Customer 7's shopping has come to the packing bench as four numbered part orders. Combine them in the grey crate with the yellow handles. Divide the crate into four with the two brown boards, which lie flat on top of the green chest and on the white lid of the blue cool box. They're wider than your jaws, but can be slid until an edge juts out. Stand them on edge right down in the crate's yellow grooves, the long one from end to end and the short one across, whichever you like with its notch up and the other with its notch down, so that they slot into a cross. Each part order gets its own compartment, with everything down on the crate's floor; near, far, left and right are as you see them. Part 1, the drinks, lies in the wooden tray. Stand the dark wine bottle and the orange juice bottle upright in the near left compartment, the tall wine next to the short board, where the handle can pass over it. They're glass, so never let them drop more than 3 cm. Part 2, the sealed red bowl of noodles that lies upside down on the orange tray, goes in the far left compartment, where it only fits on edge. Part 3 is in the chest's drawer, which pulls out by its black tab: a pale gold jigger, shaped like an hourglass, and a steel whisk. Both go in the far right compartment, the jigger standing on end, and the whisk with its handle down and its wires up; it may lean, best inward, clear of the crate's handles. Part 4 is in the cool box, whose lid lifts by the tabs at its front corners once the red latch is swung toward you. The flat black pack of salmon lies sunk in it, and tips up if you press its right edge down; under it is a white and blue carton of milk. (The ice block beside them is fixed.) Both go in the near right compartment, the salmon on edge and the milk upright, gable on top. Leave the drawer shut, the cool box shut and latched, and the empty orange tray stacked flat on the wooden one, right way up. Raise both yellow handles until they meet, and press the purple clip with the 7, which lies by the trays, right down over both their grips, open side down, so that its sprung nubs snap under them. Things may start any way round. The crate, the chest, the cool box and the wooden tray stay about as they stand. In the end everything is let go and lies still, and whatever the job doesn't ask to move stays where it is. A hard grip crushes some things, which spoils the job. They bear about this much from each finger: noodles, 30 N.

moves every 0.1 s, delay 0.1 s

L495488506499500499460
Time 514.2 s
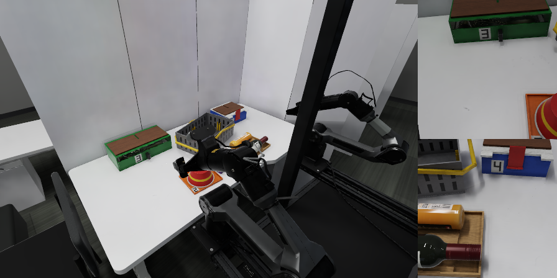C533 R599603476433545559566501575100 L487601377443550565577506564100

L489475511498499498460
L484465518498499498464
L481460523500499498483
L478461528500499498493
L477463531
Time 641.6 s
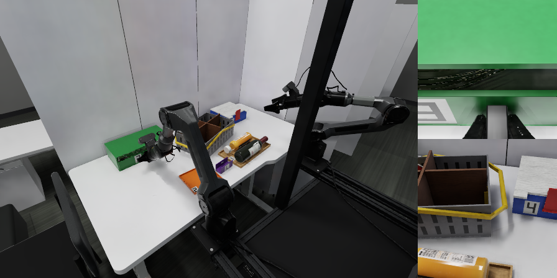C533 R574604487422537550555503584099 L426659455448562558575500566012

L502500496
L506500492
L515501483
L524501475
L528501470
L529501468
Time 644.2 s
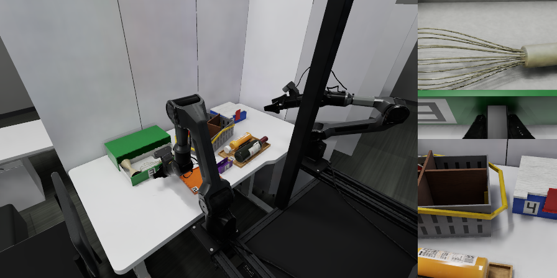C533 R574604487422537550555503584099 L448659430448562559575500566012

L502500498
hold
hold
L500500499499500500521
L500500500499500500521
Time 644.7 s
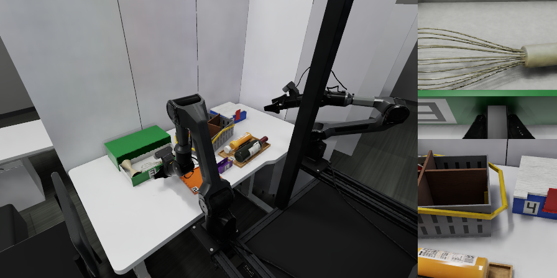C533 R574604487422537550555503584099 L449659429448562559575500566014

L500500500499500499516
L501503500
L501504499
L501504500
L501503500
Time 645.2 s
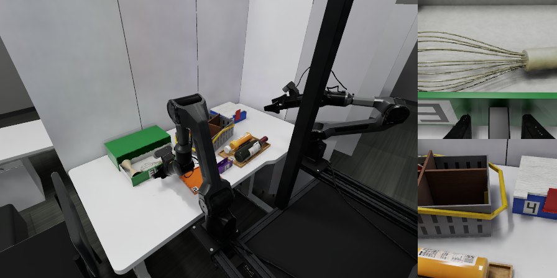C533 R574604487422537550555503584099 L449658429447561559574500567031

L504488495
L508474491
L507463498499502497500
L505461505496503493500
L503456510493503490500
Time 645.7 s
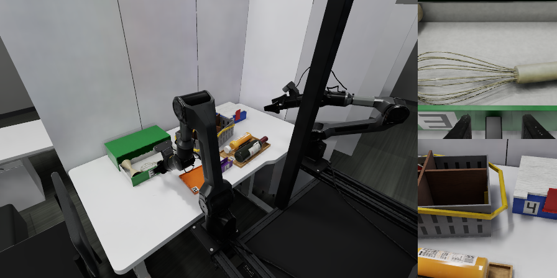C533 R574604487422537550555503584099 L450649429449562559575498566031

L501449512491504489500
L501442502489503490500
L502439492487501491500
L504438479486499492500
L505439471486497494500
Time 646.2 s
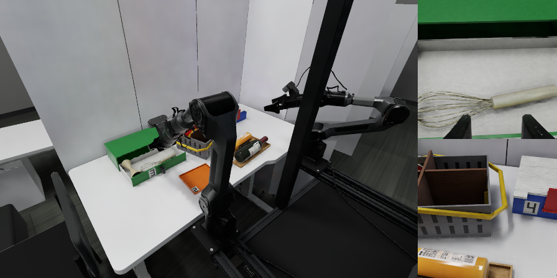C533 R574604487422537550555503584099 L451625433460574554578496563031

L504462476490497496500
L502483485494497497500
L499497492497498499500
L498500496
L497499498
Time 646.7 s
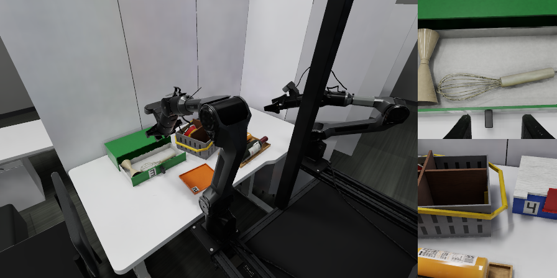C533 R574604487422537550555503584099 L453613427463581545577499564031

L497498499
L497499499
L498499499
hold
hold
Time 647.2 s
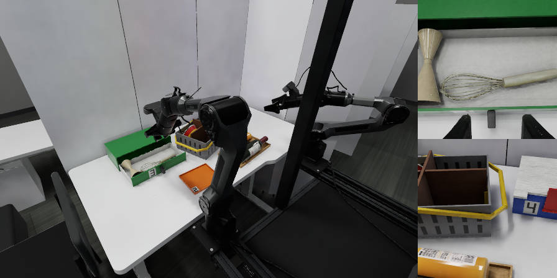C533 R574604487422537550555503584099 L452613426463581544576499565031

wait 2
L488508504496499500500
L476516508491499500500
L477517507490499499500
L475524506488499498500
L473528506487498498500
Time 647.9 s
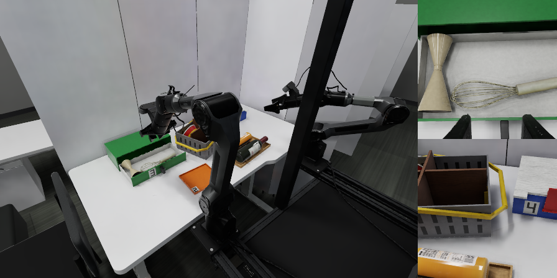C533 R574604487422537550555503584099 L446616428462584538575504565031

L476525505489498499500
L475528504488498499500
L473531503487498499500
L476528502489498499500
L476531500488498498500
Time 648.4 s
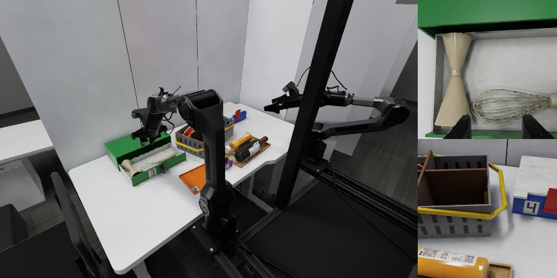C533 R574604487422537550555503584099 L435625431461589524574514566031

L474534500488498498500
L476532499489498499500
L477535497488498499500
L476536496488498499500
L477535496489498499500
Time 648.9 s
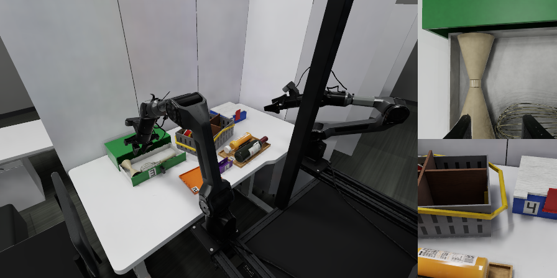C533 R574604487422537550555503584099 L424636431461592510572523565031

L479536495490498499500
L481535494491499499500
L484533495493499499500
L488529495495499498500
L492525497497499499500
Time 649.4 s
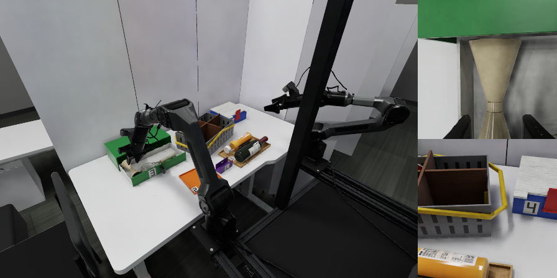C533 R574604487422537550555503584099 L416649430462592499571530563031

L494521498
L496515500
L496513501
L496512501
L496513501
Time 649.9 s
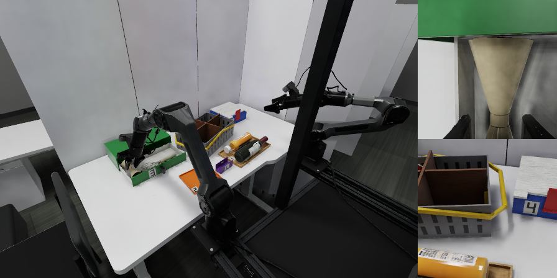C533 R574604487422537550555503584099 L414654429462593497571531563031

L496514501
L496514501
L497513501
L498510501
L499507502
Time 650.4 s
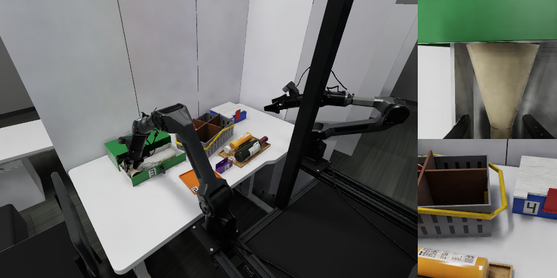C533 R574604487422537550555503584099 L412658428462593497571531563031

L500505502
L500505501
L500505501
L500506501
L500505501
L500503501
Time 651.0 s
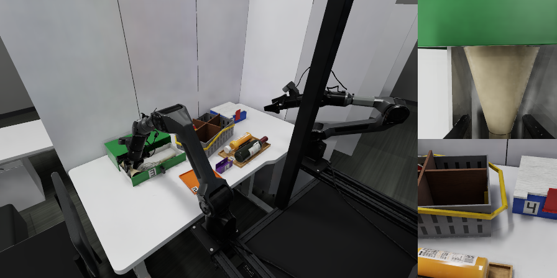C533 R574604487422537550555503584099 L412659429463593497571531563031

hold
hold
hold
R490492502495499498465 L500500500500500500469
R479485503490498496465 L501500500500500500469
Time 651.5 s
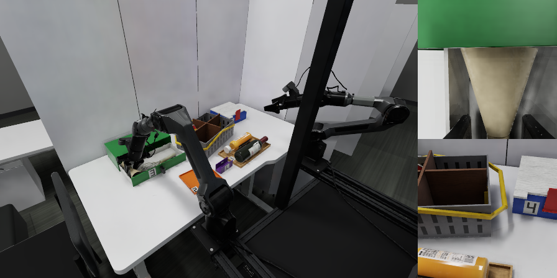C533 R574603487422537550555503584093 L412659429463593497571531563025

R470479503485497495478 L502491498500500500482
R466478502484497494500 L504481495500500500483
R463481500483495494500 L505468495500501500483
R461485500483495494500 L506457495
R472491499488496496500 L506466495
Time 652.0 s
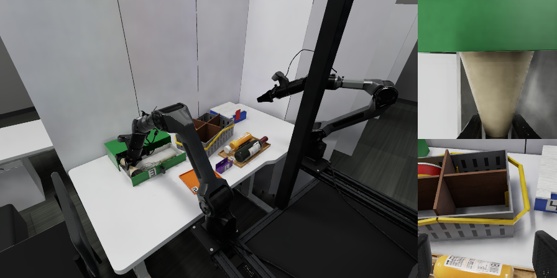C533 R562595488423551538552515584065 L412654429461592498571531563018

R475494498490496497500 L515469496500501498490
R475495497490496496500 L522465498503503499490
R470493497489495496500 L531463498503505498490
R478495497492496497500 L526474498502505498490
R478496496492495498500 L532482506503508498490
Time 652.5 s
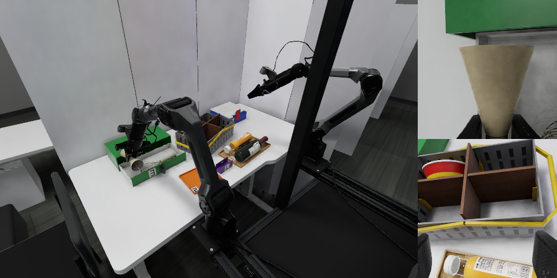C533 R551592488425560526549524584065 L417641427461592501573530562018

R474497495491495497500 L538487512505510497490
R469494494489494498500 L544486518508512497490
R477496495492495498500 L533488516508510498490
R476497494491494498500 L531490520509511499490
R471497493490493498500 L533491525510512500490
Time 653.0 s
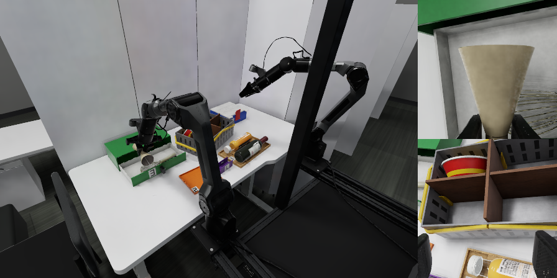C533 R541592486426566515545532583065 L429636431465593511580524555018

R467497492489492498500 L537491529511513500490
R465498490489492499500 L540490531512514500490
R464498489489491499500 L540489531513514500490
R465498489489491499500 L539489531513513500490
R465499488488490499500 L539487530514513500490
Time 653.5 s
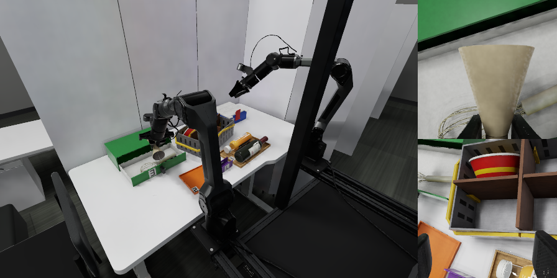C533 R528591484427568499538543582065 L442634442468590530588517544018

R465500487488490499500 L540486529514513501490
R466500486489489500500 L539485527514512501490
R467500485489489500500 L540484526515512502490
R467500485489488501500 L541482525515511502490
R468501485489489501500 L541482523515511502490
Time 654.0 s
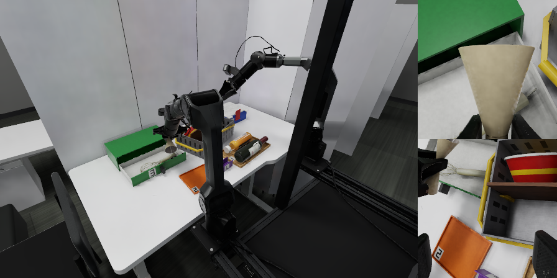C533 R514592480429568479529554579065 L456630453473582550594512531018

R479500489492492501500 L541480521516510502490
R490499492495495501500 L541479519516510503490
R497497495498497501500 L539479518516509503490
R499496496 L540477516517508504490
R499497497 L541476515518508505490
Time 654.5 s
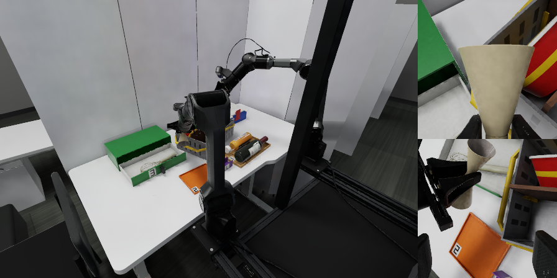C533 R508593477431566470524560576065 L472625461479570568597510520018

R499497497 L537477513517506505490
R499498498 L535478511516505506490
L531480509515503506490
L527481507514502506490
L522484505512501505490
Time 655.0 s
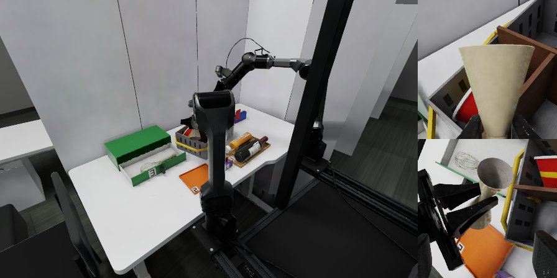C533 R507592477431565468522561576065 L486619467481554582598514514018

L518485501511500506490
L515487499509499506490
L512488497508498506490
L509489497507498505490
L508490497506498505490
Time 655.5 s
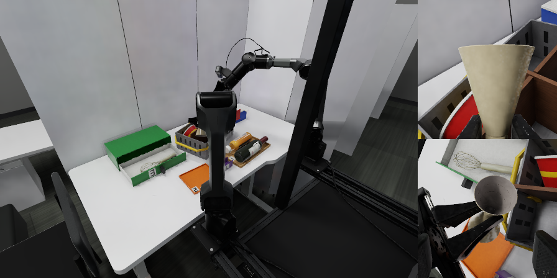C533 R507592477431565468522561576065 L493616468478542588597520515018

L508490497506499504490
L509491497505499504490
L507493496504499504490
L504495497503499502490
L501496497
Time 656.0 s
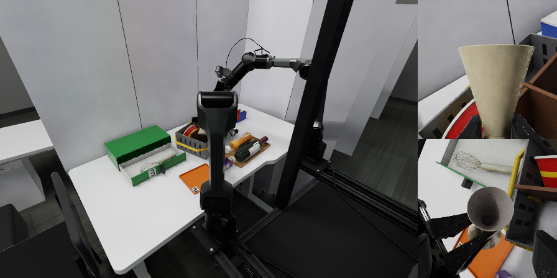C533 R507592477431565468522561576065 L496613468475536590596524517018

L501497497
L501498497
L501498497
L501497498
L501497499
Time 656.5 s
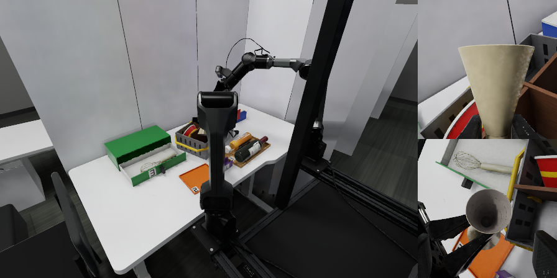C533 R507592477431565468522561576065 L496613467475535590595524518018

L500497500
hold
hold
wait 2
R490509497498500500500
R483517494
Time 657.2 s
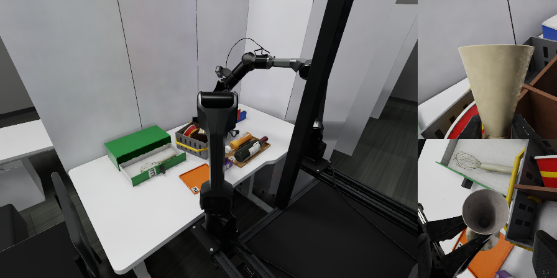C533 R507592477431565468522561576065 L496613467474534590595524518018

R479521493497501500500
R483514496
R486511497
R487510496
R487509496
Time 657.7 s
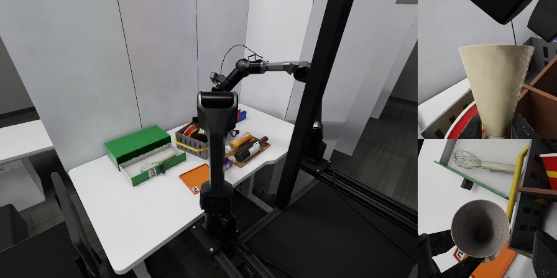C533 R501599474432565466523563574065 L496613467474534590595524518018

R488508496
R490506497
R490505498
R491504498
R491504498
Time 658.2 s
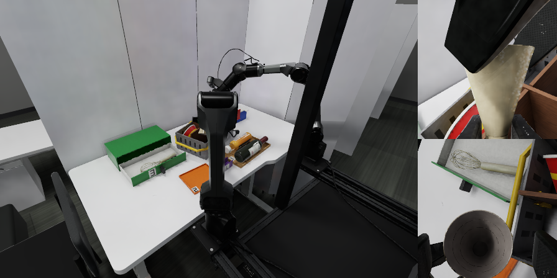C533 R498603473432565465523563574065 L496613467474534590595524518018

R492503498
R493501499
R495499500
R497498501
R497498501
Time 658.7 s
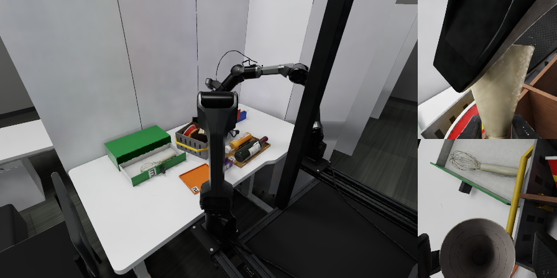C533 R496605472432565465523563574065 L496613467474534590595524518018

R497498501
R498498500
hold
hold
hold
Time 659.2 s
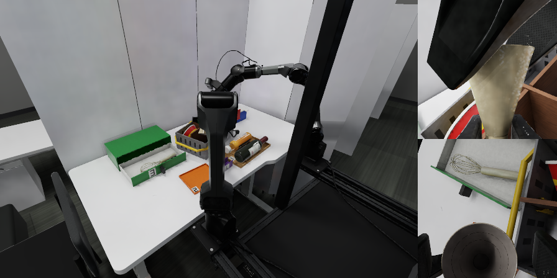C533 R496604472431564466523563574065 L496613467474534590595524518018

R500500500499500500460
R500500500499500500460
R500500500499500499460
R501500501500500499460
R501500500500500499460
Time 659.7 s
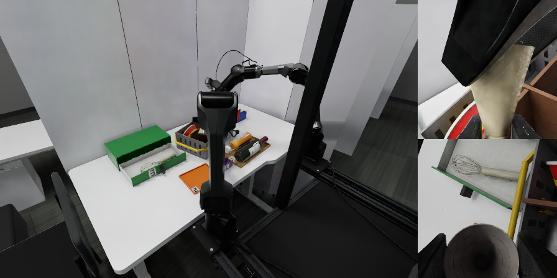C533 R495604472431564466523563574044 L496613467474534590595524518018

R501500500500500499460
hold
hold
hold
hold
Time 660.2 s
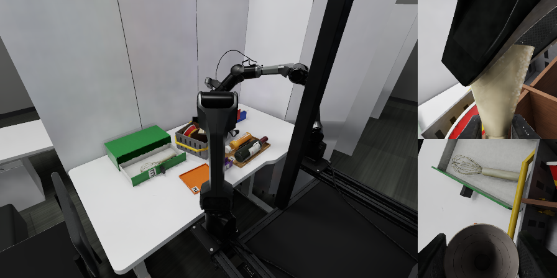C533 R495604472431564466523563574044 L496612467474534590595524518018

hold
L500501499500500500518
L500501499500500501518
L500501499500500501515
hold
hold
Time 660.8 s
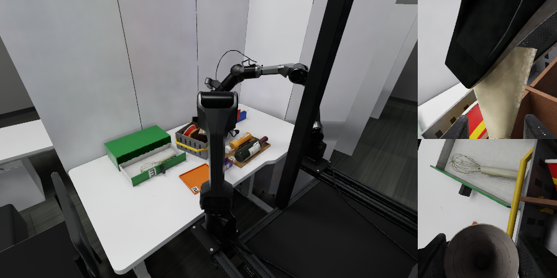C533 R496604472432565466524563574044 L496612467474534591595524518034

hold
hold
L501502500
hold
R498495513505500502490 L505496486
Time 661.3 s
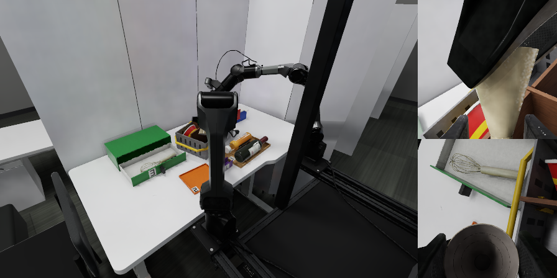C533 R496604472432565466523563574044 L496612467474533591595524519034

R496490526511500503490 L508490473
R496489529513500503490 L508489470
R497488537516500503490 L504485470501500496500
R498489541518500502490 L501483469502501493500
R499492533515500501490 L500487476501501494500
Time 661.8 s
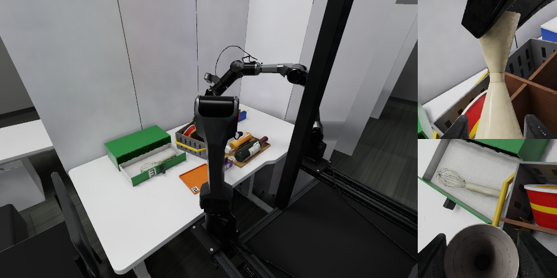C533 R494601481429566475520553582044 L498607457474532591595524519034

R500494536516500500490 L498488477501502492500
R501496539517500500490 L495488476501502491500
R501497535515500500490 L495490478501502491500
R502497539516502499490 L496491477501502492500
R502496543517502498490 L495493473500502492500
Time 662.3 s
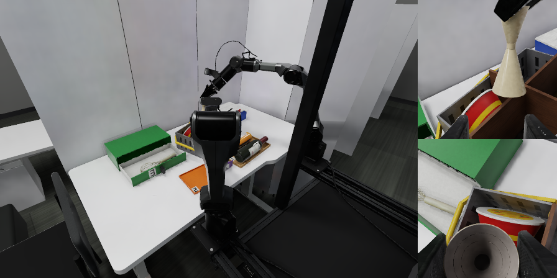C533 R494599495429570489519534592044 L497600448479530593597513518034

R502496538515502498490 L495495476500502493500
R505496541516502498490 L495498474499501494500
R506497543517502497490 L493500471498500494500
R506498540515502497490 L493501473497499495500
R506509538513502495490 L493508469495498494500
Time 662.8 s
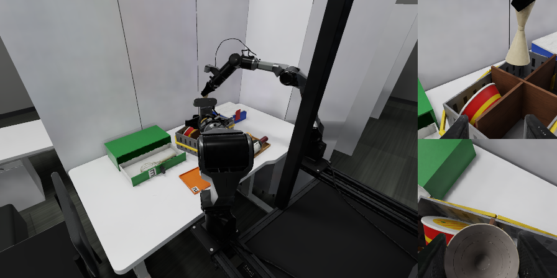C533 R494598510431573504521514597044 L494596437481530594598505518034

R506521535510502492490 L492513465493497494500
R505522528507501493490 L494514469493497495500
R504514518505501495490 L491513468494494496500
R502504510503501498490 L488511468495492497500
R501496505 L487510470496491498500
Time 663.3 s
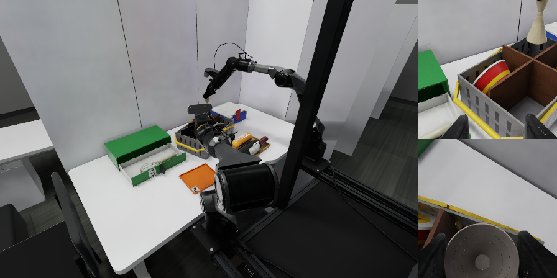C533 R496606520438578512523503597044 L490599424478535591597500524034

R500495504 L489511474495491498500
R500496503 L491511479495492498500
R500496503 L493512482495493498500
R500496503 L494511485496494499500
R500497502 L495509487496495499500
